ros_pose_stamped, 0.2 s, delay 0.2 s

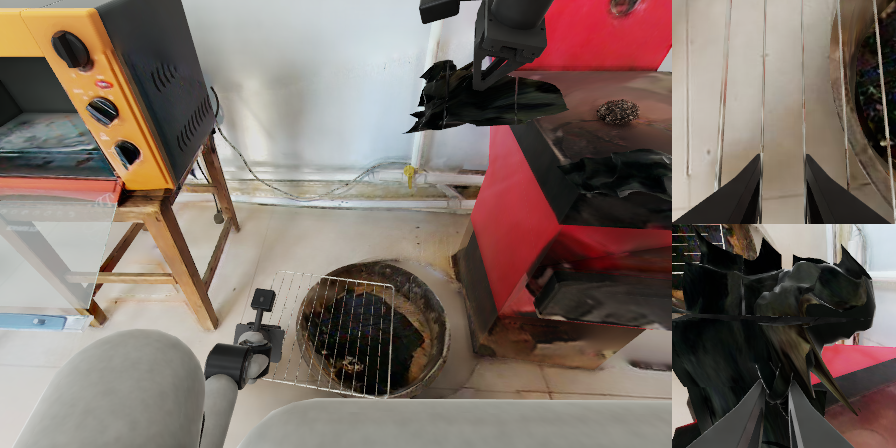R 534 -132 682, 35 6 -94, 92 -20 33, 14. L 428 226 145, 61 -10 -79, -15 -99 0, 26. Base. Camera 64 61 865, 71 2 -70, 1 -100 -1
right_pose: {position: {x: 0.5340, y: -0.1324, z: 0.6824}, orientation: {x: 0.759, y: 0.626, z: 0.154, w: 0.089}}
right_gripper: {position: 0.0144}
left_pose: {position: {x: 0.4279, y: 0.2256, z: 0.1450}, orientation: {x: 0.943, y: -0.072, z: 0.325, w: 0.027}}
left_gripper: {position: 0.0261}
base: {forward: 0.0000, left: 0.0000, turn_left: 0.000}

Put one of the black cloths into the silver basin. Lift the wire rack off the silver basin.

right_pose: {position: {x: 0.5423, y: -0.1010, z: 0.5765}, orientation: {x: 0.789, y: 0.563, z: 0.243, w: 0.031}}
right_gripper: {position: 0.0000}
left_pose: {position: {x: 0.3746, y: 0.2938, z: 0.1427}, orientation: {x: 0.947, y: 0.045, z: 0.319, w: -0.018}}
left_gripper: {position: 0.0000}
base: {forward: 0.0000, left: 0.0001, turn_left: 0.002}
